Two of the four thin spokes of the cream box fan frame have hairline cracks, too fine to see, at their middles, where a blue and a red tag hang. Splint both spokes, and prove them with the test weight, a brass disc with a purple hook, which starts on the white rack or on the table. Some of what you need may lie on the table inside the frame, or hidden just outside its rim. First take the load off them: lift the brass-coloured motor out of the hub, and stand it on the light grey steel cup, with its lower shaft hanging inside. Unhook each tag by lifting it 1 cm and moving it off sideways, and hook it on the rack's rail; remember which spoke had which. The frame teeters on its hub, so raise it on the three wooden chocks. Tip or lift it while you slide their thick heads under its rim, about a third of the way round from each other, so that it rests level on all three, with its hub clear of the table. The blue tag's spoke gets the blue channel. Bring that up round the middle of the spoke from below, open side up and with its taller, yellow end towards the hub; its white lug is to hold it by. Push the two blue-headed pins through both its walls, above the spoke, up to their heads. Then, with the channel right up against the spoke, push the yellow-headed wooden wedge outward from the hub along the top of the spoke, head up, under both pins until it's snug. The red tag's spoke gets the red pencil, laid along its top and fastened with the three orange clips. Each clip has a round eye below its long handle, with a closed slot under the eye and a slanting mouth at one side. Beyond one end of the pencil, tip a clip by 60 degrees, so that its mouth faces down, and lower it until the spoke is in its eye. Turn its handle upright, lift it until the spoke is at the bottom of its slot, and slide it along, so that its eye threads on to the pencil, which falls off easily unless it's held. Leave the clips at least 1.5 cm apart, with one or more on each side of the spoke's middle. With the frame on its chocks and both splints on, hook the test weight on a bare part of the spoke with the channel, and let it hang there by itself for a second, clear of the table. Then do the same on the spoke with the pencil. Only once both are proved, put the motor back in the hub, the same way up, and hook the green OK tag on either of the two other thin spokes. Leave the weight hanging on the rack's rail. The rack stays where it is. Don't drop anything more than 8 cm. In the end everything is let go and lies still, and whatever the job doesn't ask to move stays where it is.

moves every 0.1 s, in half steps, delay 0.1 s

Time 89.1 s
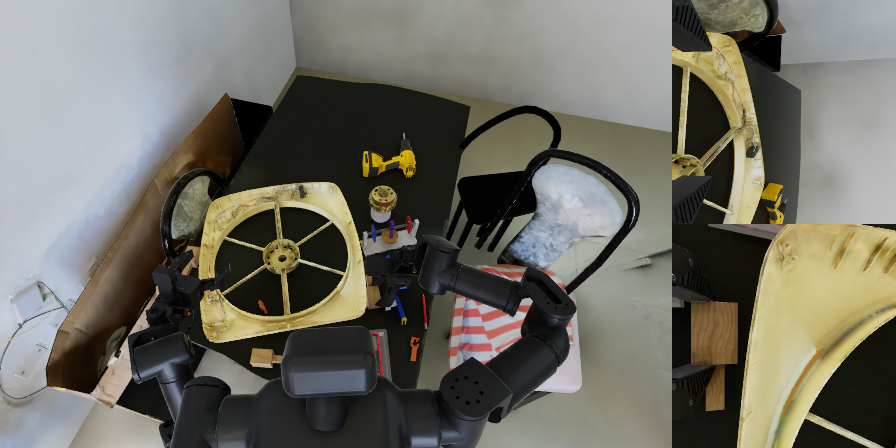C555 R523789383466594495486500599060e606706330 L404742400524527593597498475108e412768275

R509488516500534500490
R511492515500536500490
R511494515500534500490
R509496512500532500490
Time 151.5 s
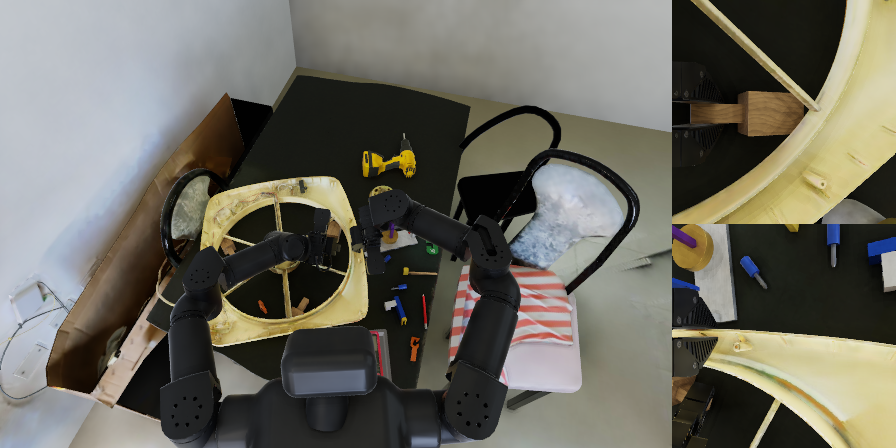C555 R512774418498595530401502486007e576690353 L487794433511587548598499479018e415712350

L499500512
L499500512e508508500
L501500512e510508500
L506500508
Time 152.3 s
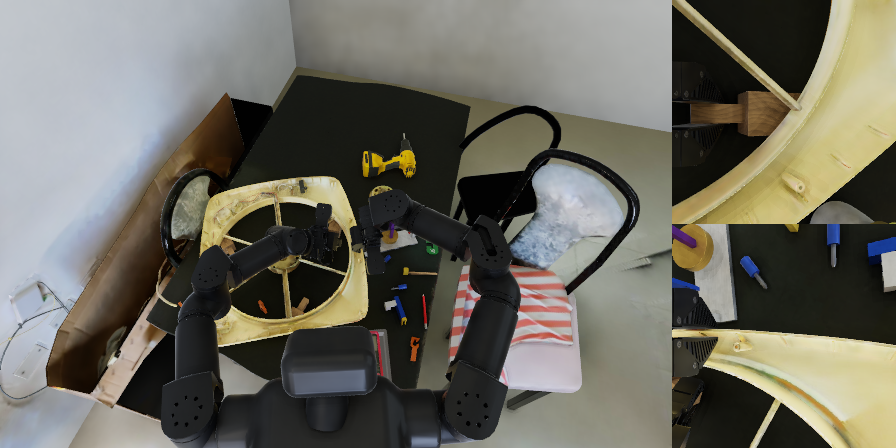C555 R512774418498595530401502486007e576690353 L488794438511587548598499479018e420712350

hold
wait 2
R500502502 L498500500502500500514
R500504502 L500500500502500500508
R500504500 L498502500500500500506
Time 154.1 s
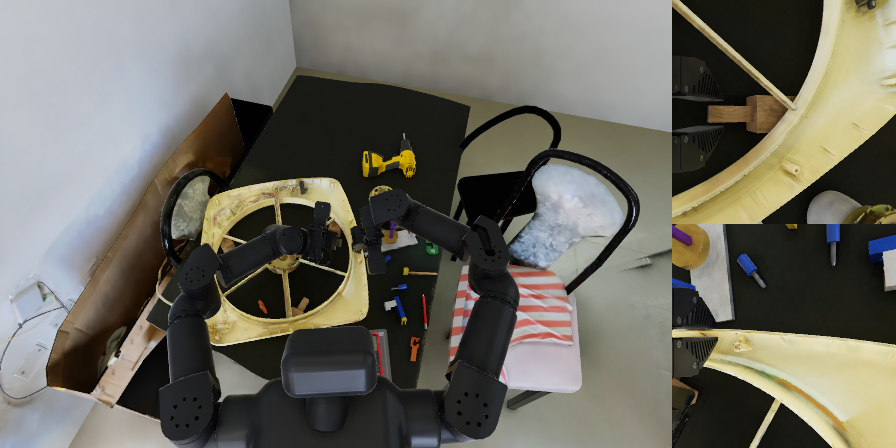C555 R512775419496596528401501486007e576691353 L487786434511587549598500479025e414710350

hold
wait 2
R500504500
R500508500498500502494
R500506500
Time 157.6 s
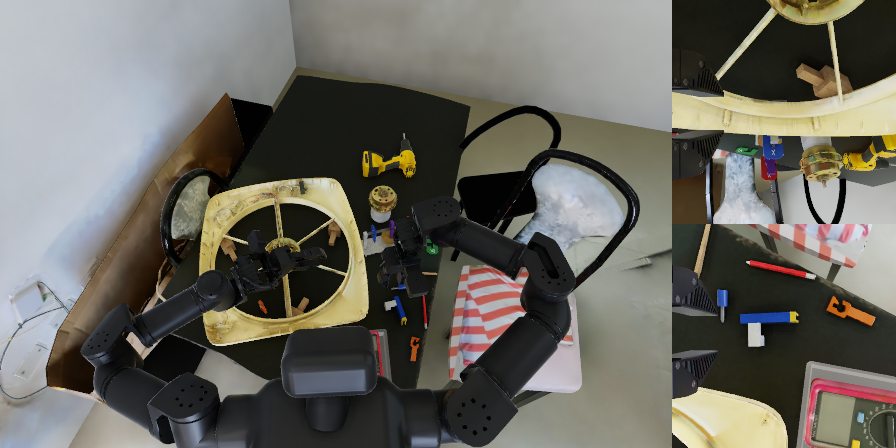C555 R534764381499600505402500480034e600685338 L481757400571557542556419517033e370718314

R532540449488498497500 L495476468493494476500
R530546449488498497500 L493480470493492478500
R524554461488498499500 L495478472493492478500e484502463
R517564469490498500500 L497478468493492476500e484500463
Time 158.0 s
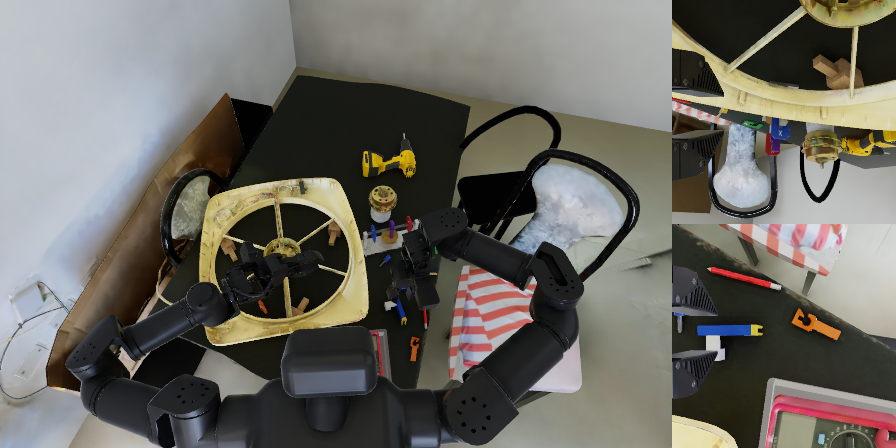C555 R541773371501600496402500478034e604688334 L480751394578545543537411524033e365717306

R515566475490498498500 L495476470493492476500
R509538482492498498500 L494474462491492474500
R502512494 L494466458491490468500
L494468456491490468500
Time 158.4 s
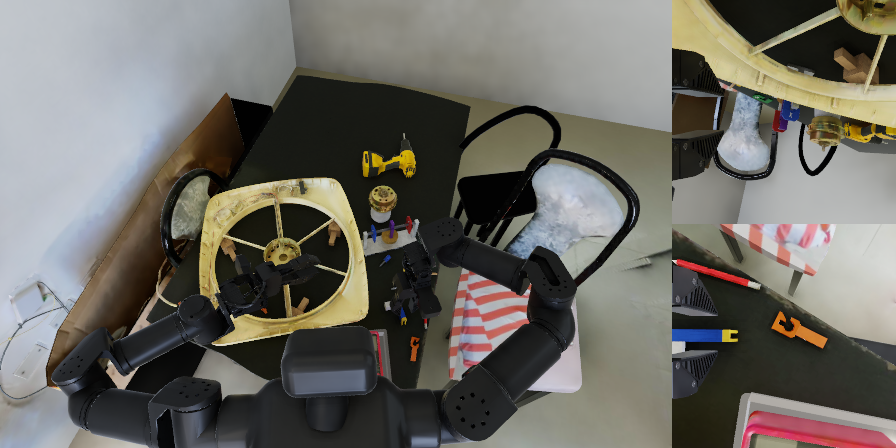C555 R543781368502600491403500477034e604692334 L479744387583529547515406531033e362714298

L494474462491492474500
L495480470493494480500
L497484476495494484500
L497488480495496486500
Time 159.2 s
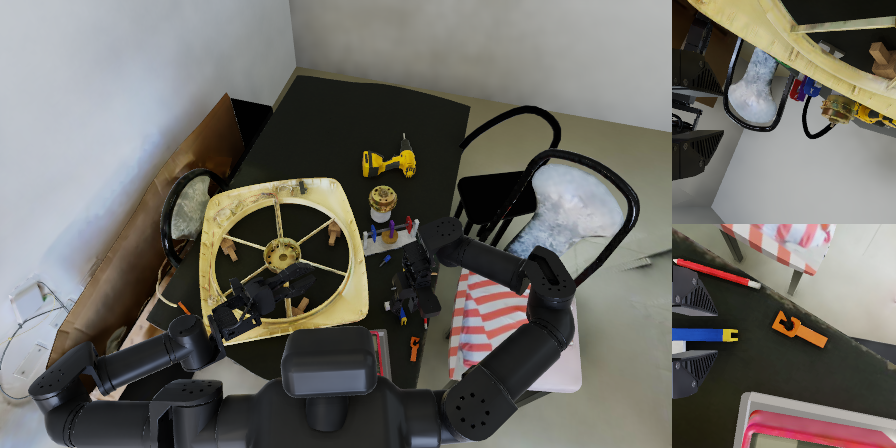C555 R543781368502600491403500477034e603692335 L477736378584513552491408538033e358708290

L501494488498498492500
L498496490496498494500
L498498494
hold
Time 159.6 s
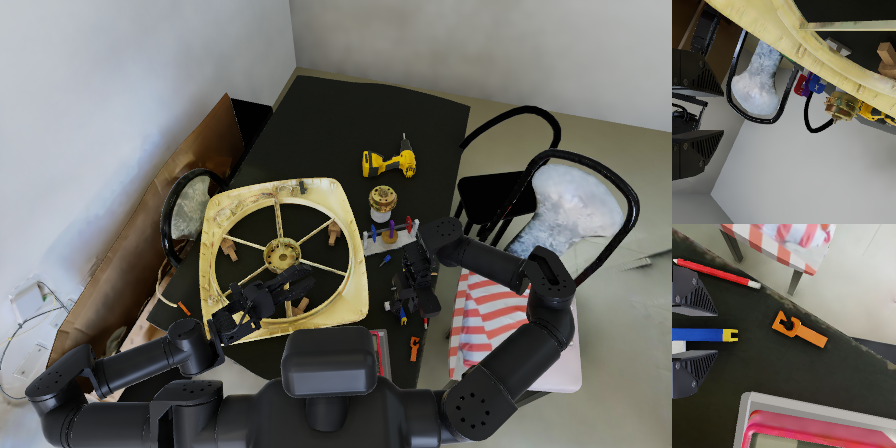C555 R543781368502600491403500477034e603692335 L477735376584510553487409539033e358707289

hold
hold
R500512498502502500500
R498522498
R498528494
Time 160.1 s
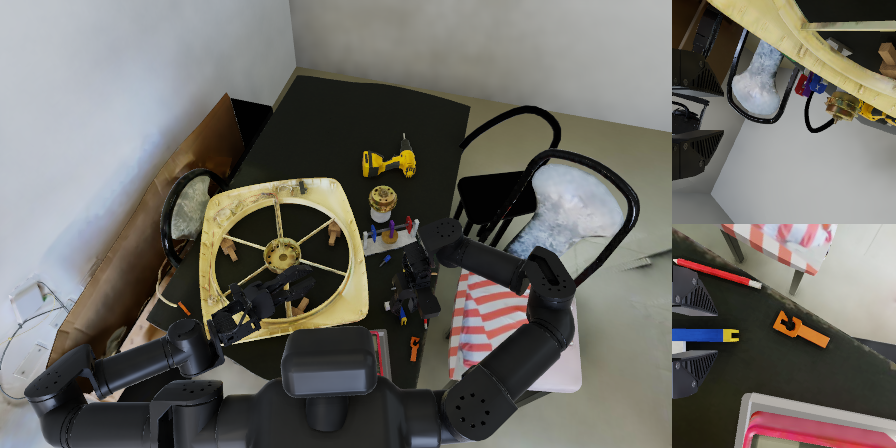C555 R543783368502600492403500477034e603692335 L477735376584510553486409539033e358706289

R498528496
R498524498500502502500
R500516498
R502514500
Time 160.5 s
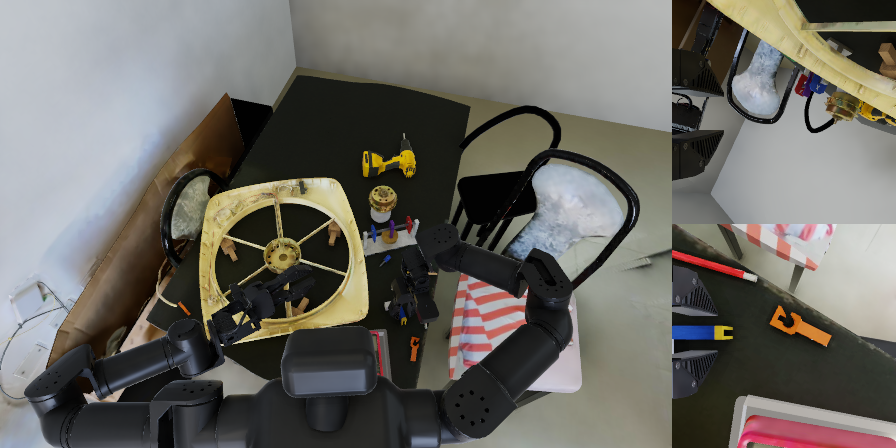C555 R543788367501600492403500478034e603694335 L477735376584510553486409539033e358707289

R500514500
R500516500
R500516500
R500514500
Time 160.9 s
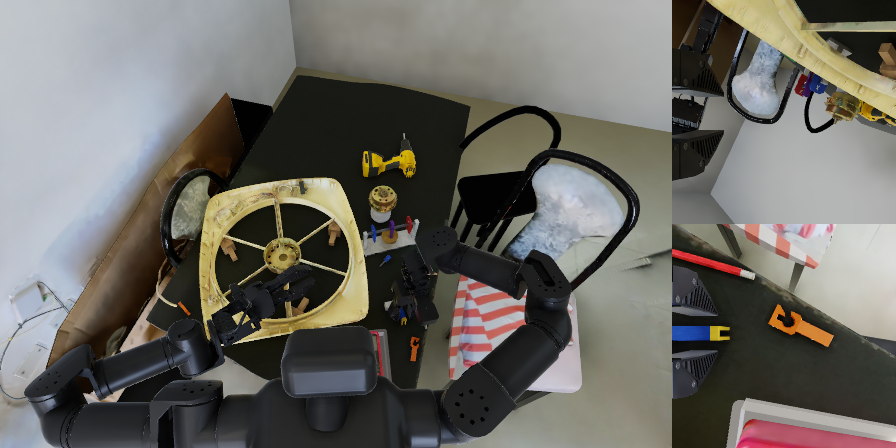C555 R543791367501600492402499478034e603695335 L477735376584510553486409539033e358707289

R500506500
hold
hold
hold
R500502502500500500465
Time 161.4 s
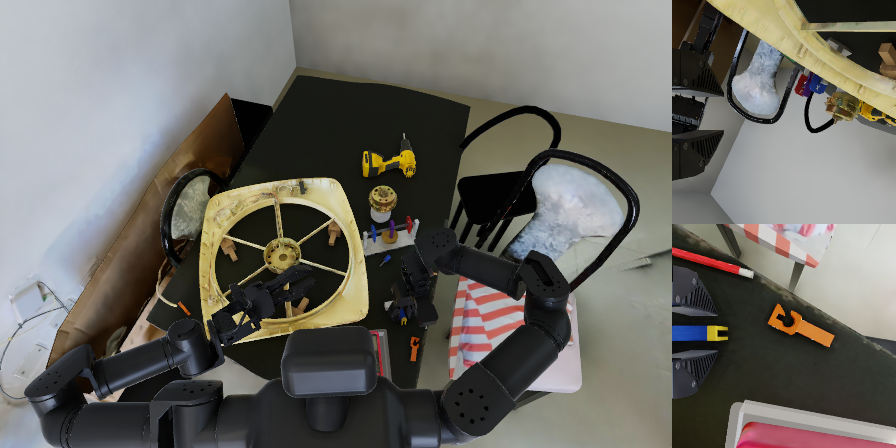C555 R543792367501600492402499478034e603696335 L477735376584510553486409539033e358707289

R500502500500500500465
R500500500500500500474
R500500500500500500486
R500500500500500500486
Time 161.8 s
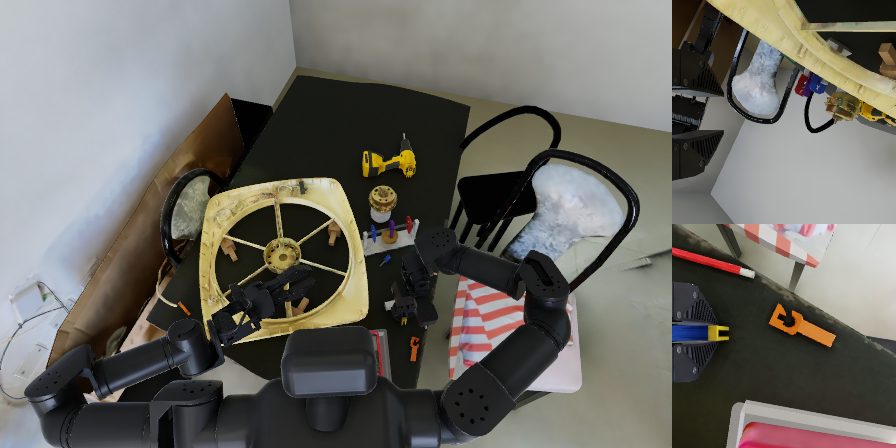C555 R543792367501600492402499478014e603695334 L477735376584510553486409539033e358708290

R500500498500500500486
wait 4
R500488500 L514502509
R500474500 L527504517
R496456504506496506490 L547504526
R494446506509492512490 L557504535
R494448508509492514490 L553502532
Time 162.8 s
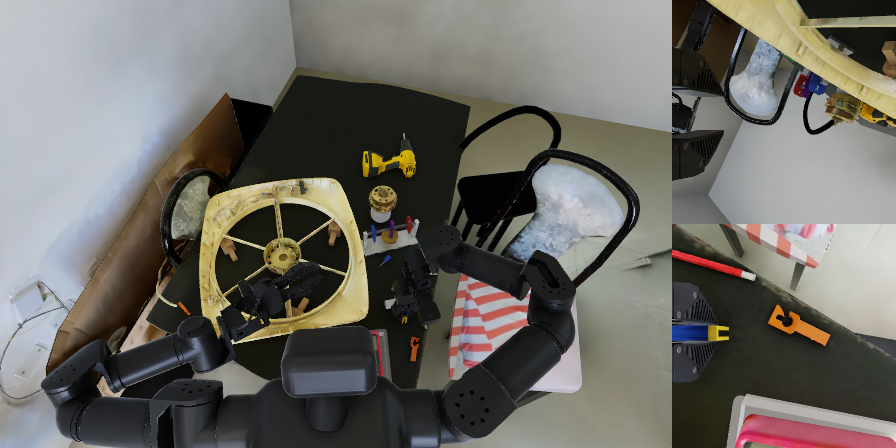C555 R542784366497600494403496476014e606693332 L485736381584511553486409540033e361715295

R489446512515490519490 L527498517
R485440511519486525490 L506498506e508522498
R481438511521486529490 Le504518490
R479440515521486529490
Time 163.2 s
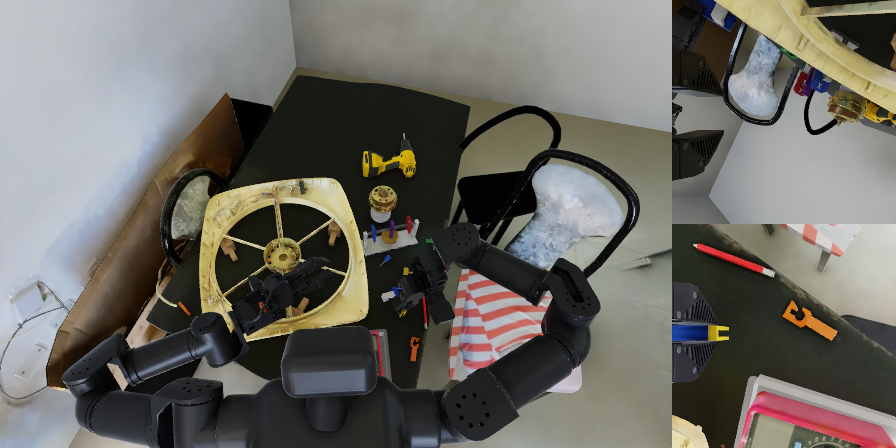C555 R540775368483599503407485468014e611691326 L488737383584511553487409540033e364721299

R475450517519484527490
R473458519519484527490
R469466519519486527490
R467470517519486527490
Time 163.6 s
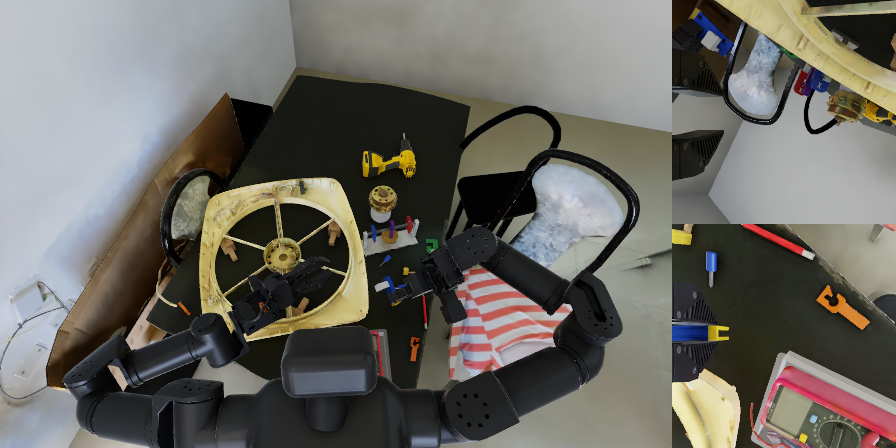C555 R534766372462592514415472455014e615691318 L488736383584510553486409540033e364722298

R463474518519486529490 Le504516492
R463478520519486527490 Le504518490
R461484520519486527490
R459486520519484527490
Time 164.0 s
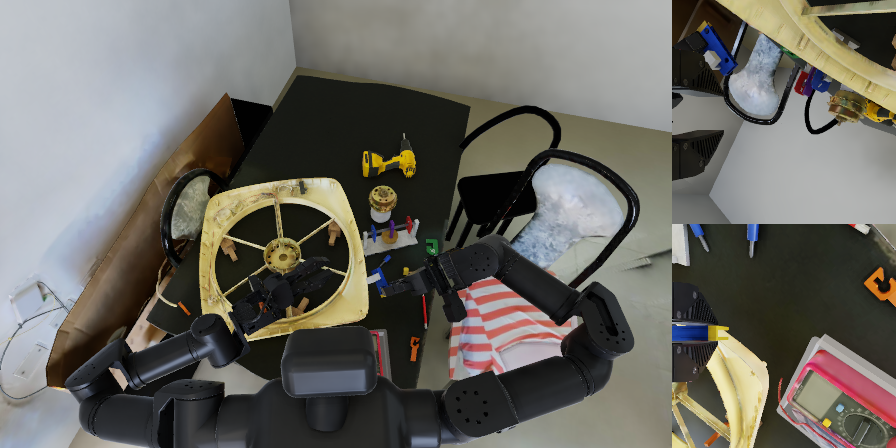C555 R525760377440577521430462440014e618692313 L488736383584510553486409539033e365724297

R459488518517484527490
R457490518517486527490
R457492518517486527490 Le504514492
R457496516517486529490 Le504518490
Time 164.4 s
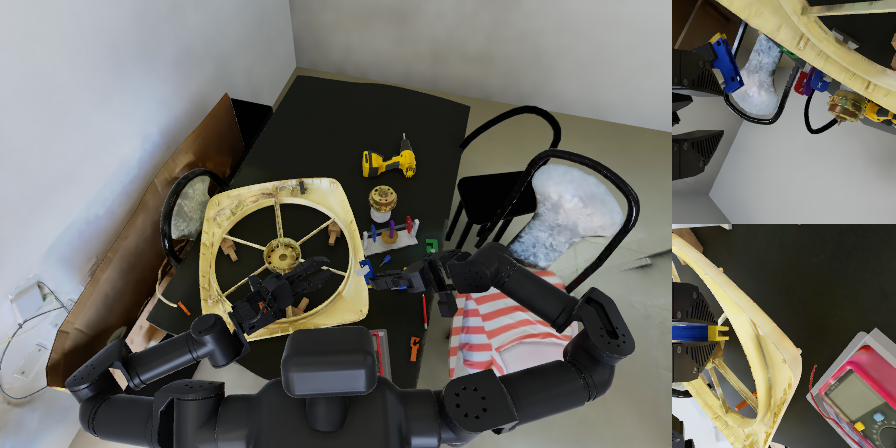C555 R516756382424560523445459427014e618694311 L488736383584510553487409539033e365725297

R457496520517486529490
R457498518517484527490
R459496518515486525490
R465496516511488521490
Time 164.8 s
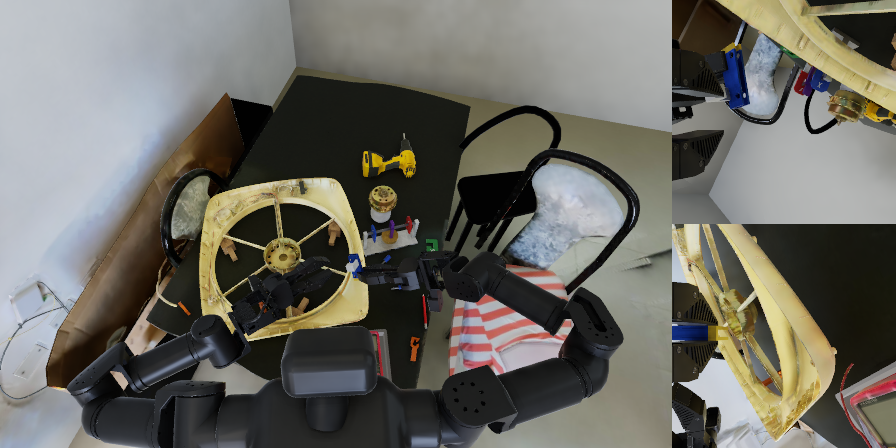C555 R507754386411540521462460416014e617698314 L488736383584510553486409539033e366727296

R473498513509492516490
R479496511507494512490 Le506518490
R484496507506494510490 Le507520488
R486494507506494508490
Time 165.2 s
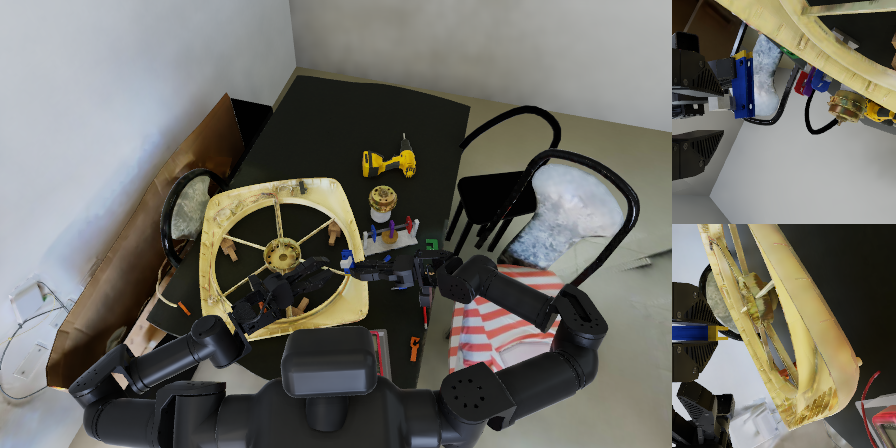C555 R502752388406529518471462412014e615701317 L488736383584510553486409539033e366728295

R488496505504496508490
R488496505504496506490
R488496505504496506490
R486494507506496508490 Le506516490
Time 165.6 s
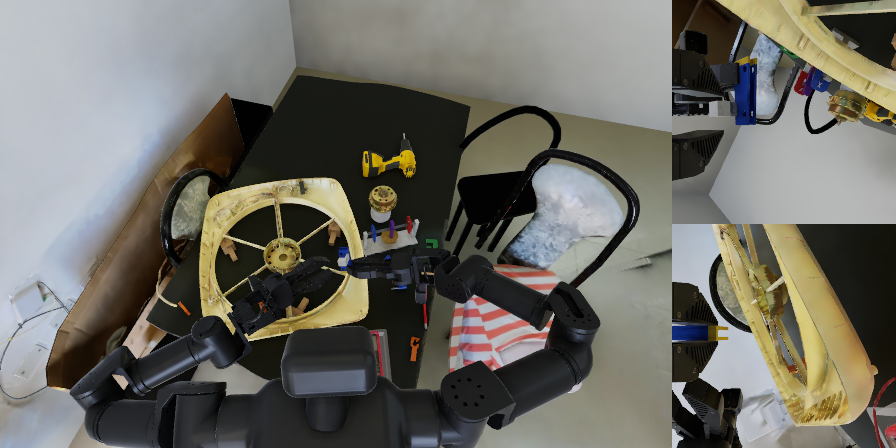C555 R500751390404524517475464410014e614702320 L488736383584510553486409539033e367730294

R492498504504498504490 Le508518490
R498504500
hold
hold
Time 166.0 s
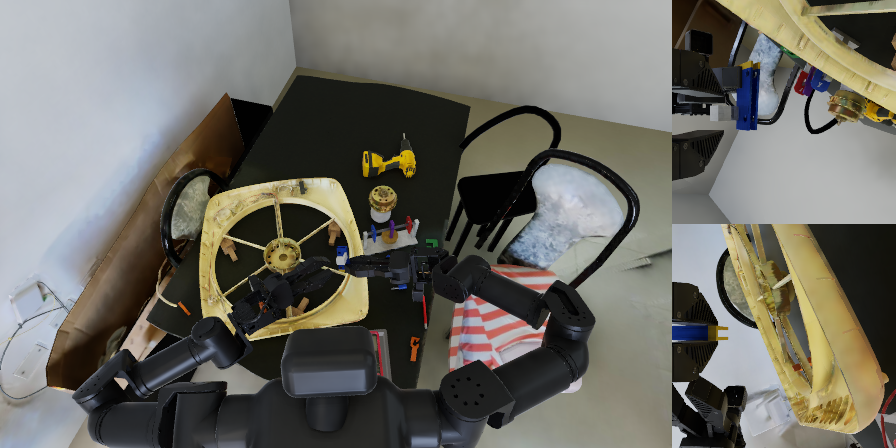C555 R499750390404522516477465409014e613703321 L488736383584510553486409539033e368732293

hold
L508500502
L514500505
L526500509
L529502513e534546511
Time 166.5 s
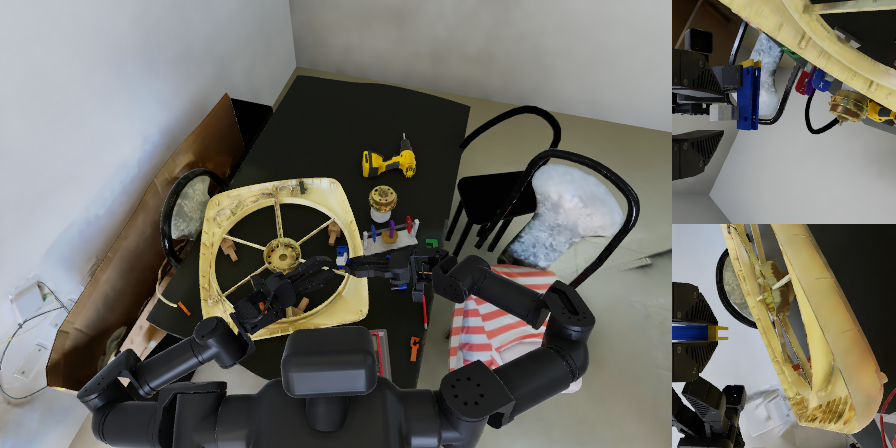C555 R499751390404522516477465409014e613703321 L490736384584510553486409539033e369734294

L522500509e528538505
L514500511
L514502511
L516502509
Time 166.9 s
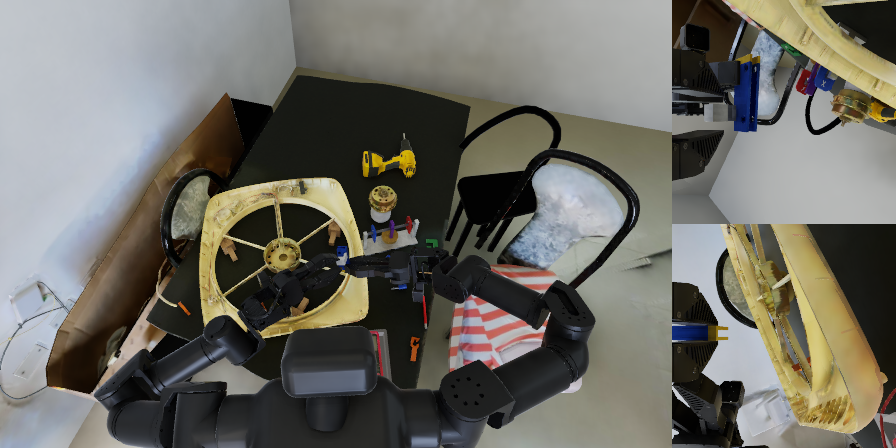C555 R499751390404522516477465409014e613703321 L495737386584510553486409539033e375741296

L510502506
L510500506
L512502509e518520501
L514502509e522522501
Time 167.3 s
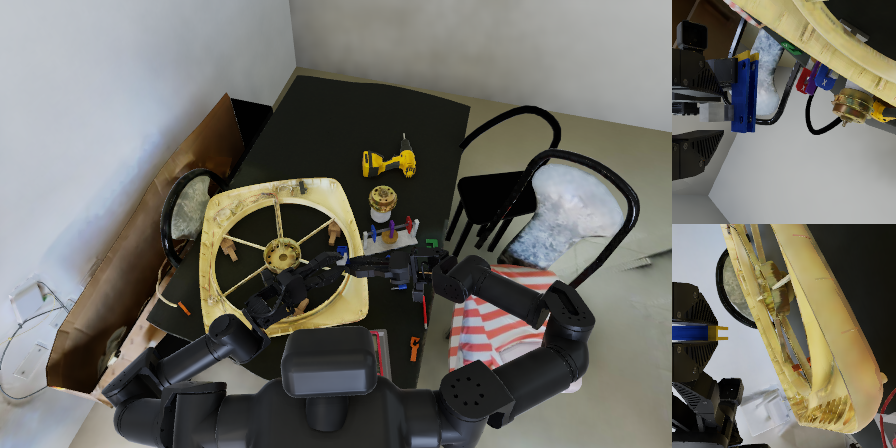C555 R499751390404522516477465409014e613703321 L497737387584510553486409539033e377743298

L510502508
L504500504
hold
hold
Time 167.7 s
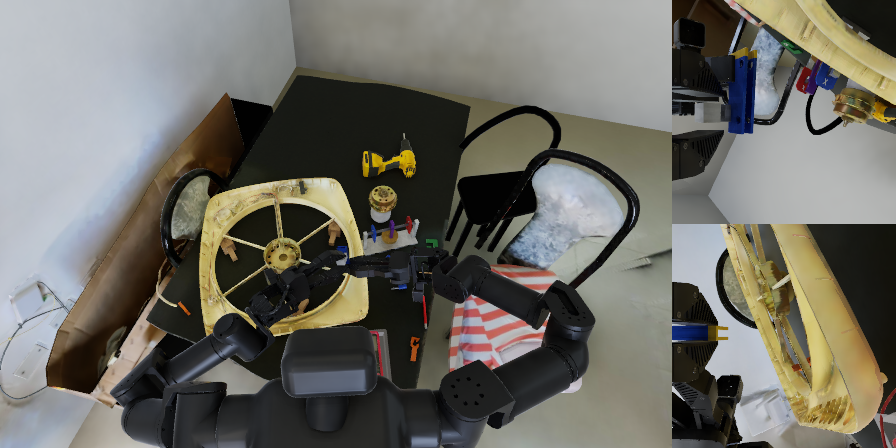C555 R499751390404522516477465409014e613703321 L499737388584510553486409539033e380746298

hold
L500500500502500500467
L500500500502500500467
L500500500500500500476
L500500500500500500483
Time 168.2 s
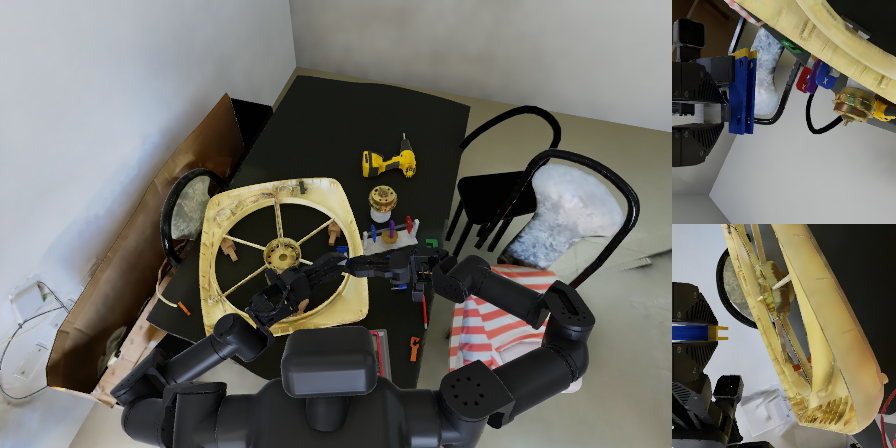C555 R499750390404522516477465409014e613703321 L499737388584510553486409539018e380746298

L500500500500500500483
L500500500500500500483
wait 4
R500500500500500500514
R500500500500500500510
R500500500500500500508
hold
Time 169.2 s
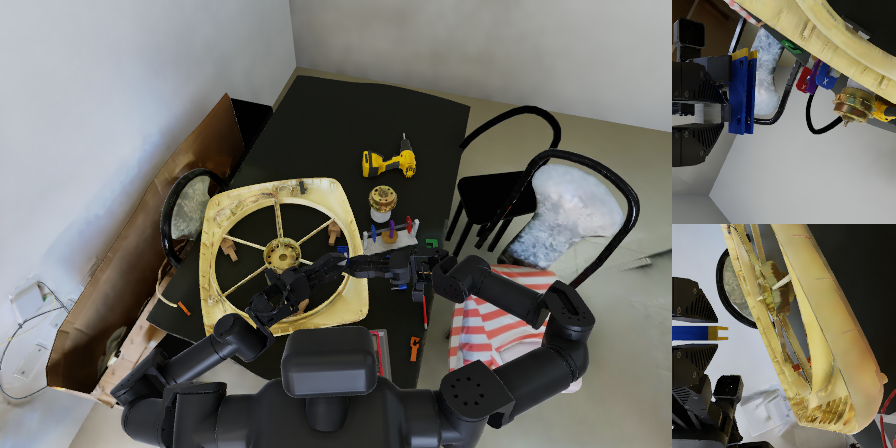C555 R499751390404522516477465409022e613703321 L499737388584510553486409539018e380746298

hold
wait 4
R510498498
R516496497
R520496499
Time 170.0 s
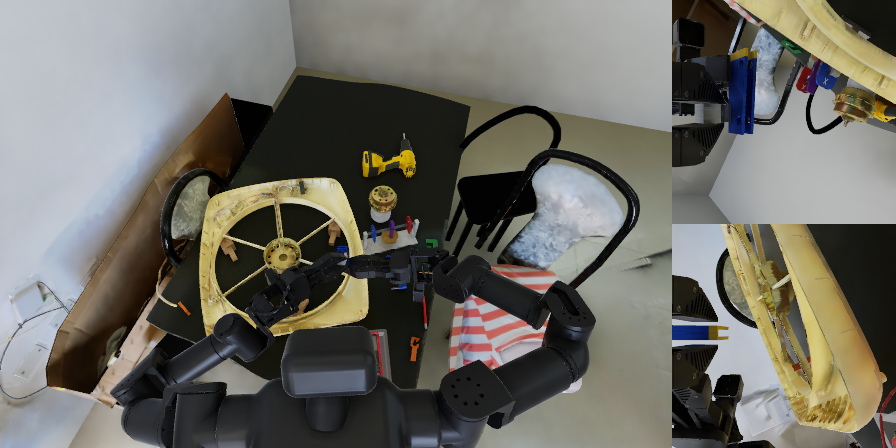C555 R500750390404522516477465409022e613703320 L499737388584510553486409539018e380746298

R516494497
R516494497
R516494497
R514496497
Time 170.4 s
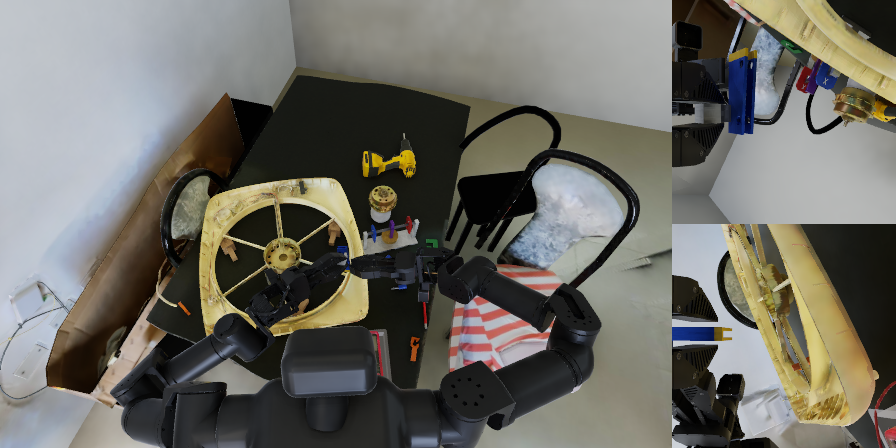C555 R503750390404522516477465409022e614702318 L499737388584510553486409539018e380746298

R510496498
R504498498
hold
hold
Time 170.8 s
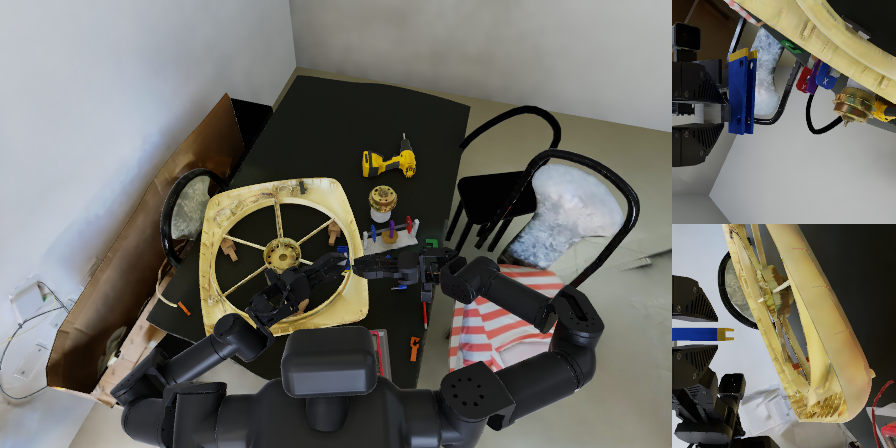C555 R504749389404522516477465409022e615702317 L499737388584510553486409539018e380745298

hold
R506502500496506500513 L496506500504502506490
R512506503490512500513 L492514502505504512490
R518514503484522497510 L488522505509506522490
R522518503480530495500 L486526505515506531490
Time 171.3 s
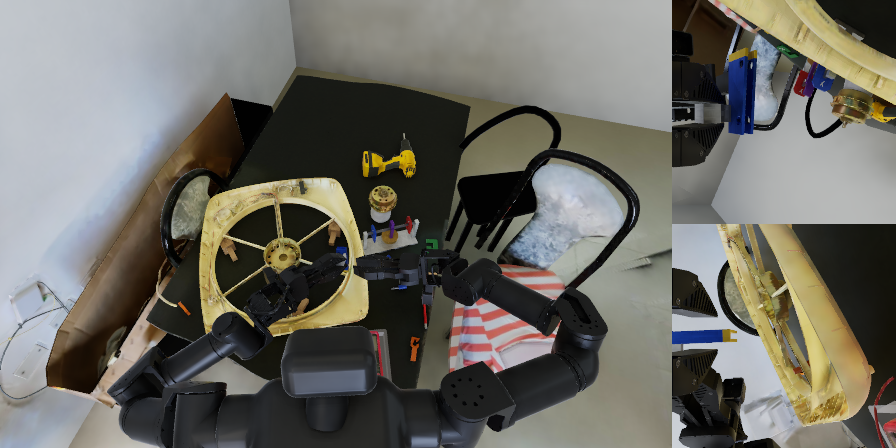C555 R507751391406524524468460414034e617701314 L498740388585516551496407536018e378743299

R522520499478530495500 L484526505517508533490
R522518499478530495500 L484528503515508533490
R520518499478530495500 L482526507515508533490
R520518499478530497500 L486526505515508533490
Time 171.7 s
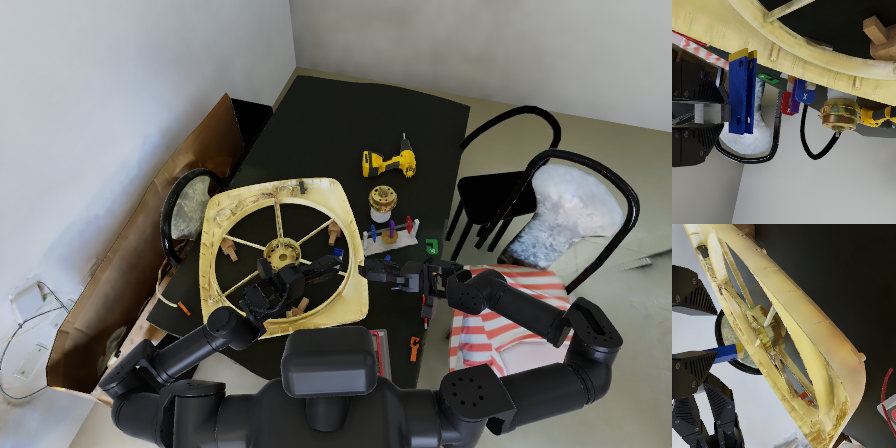C555 R511754391413532539450450429035e619699308 L495745389582528549517405526018e375739302

R520518499478530497500 L484526505517508533490e496488510
R520518499478530495500 L486524503517508531490
R520516501478530495500 L484524507515508531490
R520514501478530497500 L484524507515508533490
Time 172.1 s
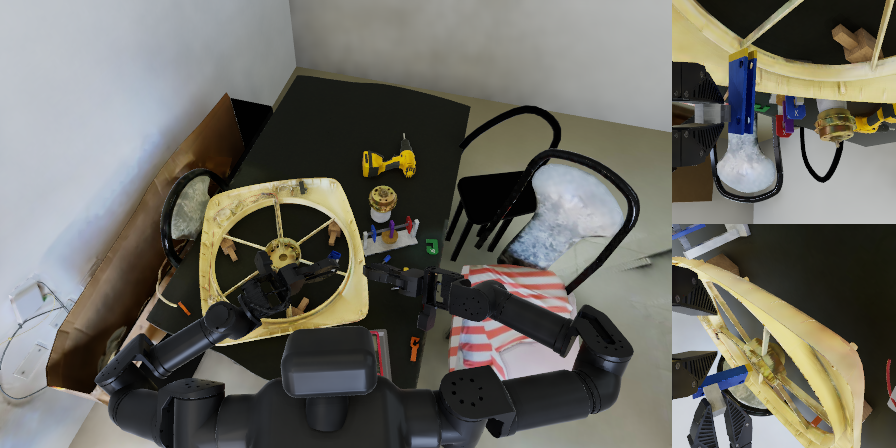C555 R516759392427543552433442454035e621698304 L491751390576543548544411511018e374735304

R520514501478530497500 L484524505517508533490
R520516501478530495500 L486524503517508533490
R520516501478530495500 L484526505515508533490
R518514501480532497500 L486524505515508533490
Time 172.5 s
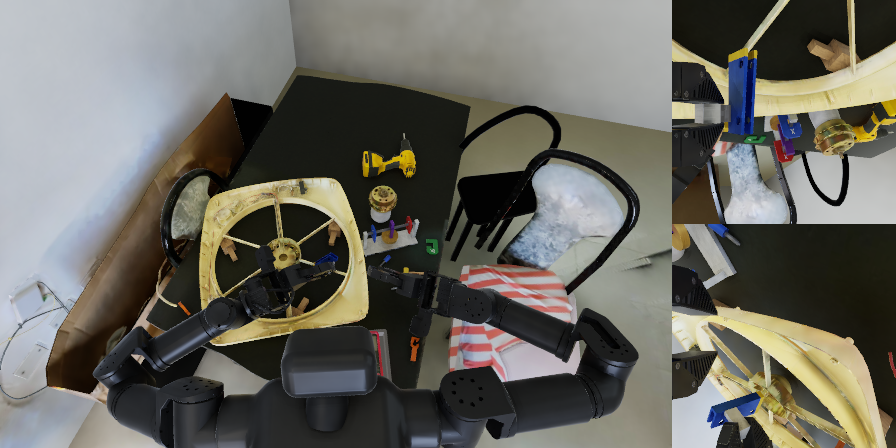C555 R521763393442555560423439481035e621697302 L488756391567555550564424499018e374733308

R518514501480532497500 L486522505515508533490
R518518497478530497500 L488522503515508531490
R516516499478528497500 L486524505517508531490
R514516499478530497500 L488524503515510533490
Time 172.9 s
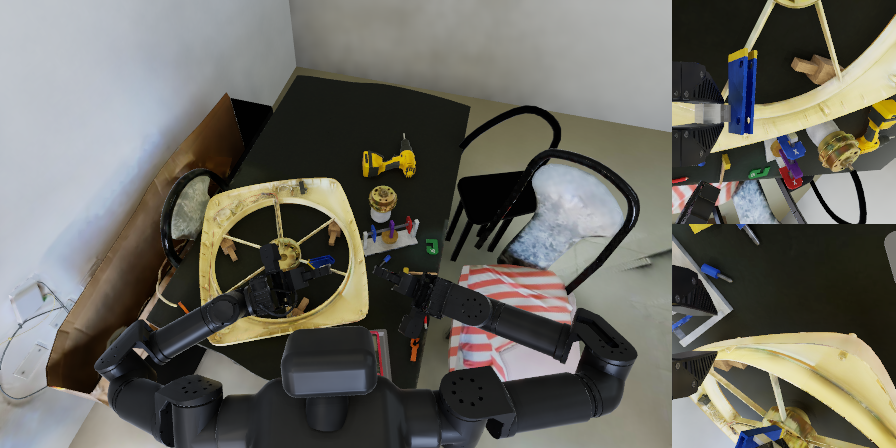C555 R526766393458566562420441510035e621698303 L484762392555564554580442487018e374731311

R514514501480530495500 L488524503515510533490e513506515
R514512501480528495500 L488522505517508531490e513508513
R514512501478530497500 L486524505515508531490
R514510503480530497500 L486526503515508533490
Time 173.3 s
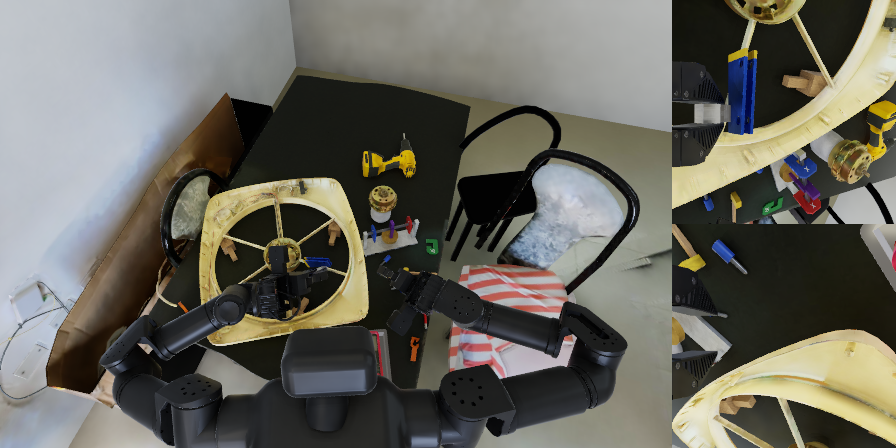C555 R531770393475578558423448537035e619699309 L481767393542570558591465476018e376731314

R514512503480530497500 L486524505515508533490
R514512503480530497500 L488526501515508531490
R514512505480530497500 L486526505515508531490
R516512505480530495500 L486530501513510533490
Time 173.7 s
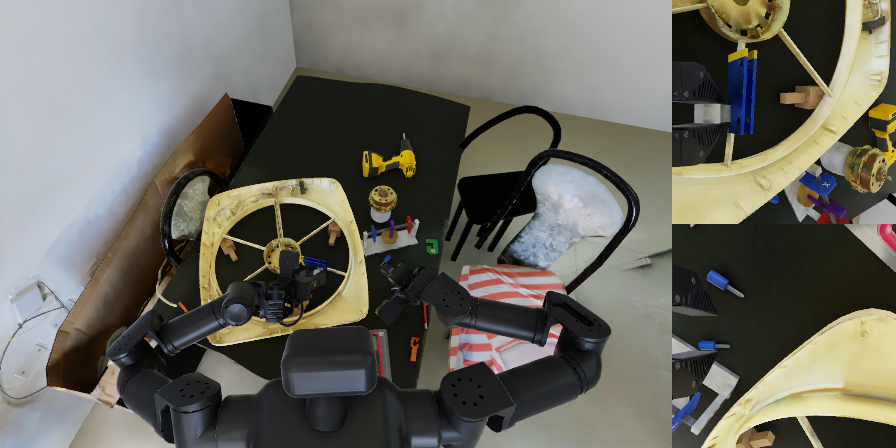C555 R535774393490587549433457561035e615702317 L477772394529571564594490468018e378731317

R516514507480530495500 L492518502509506518490
R514514507480530497500 L500506500
R518512507480532497500
R518512507480532495500
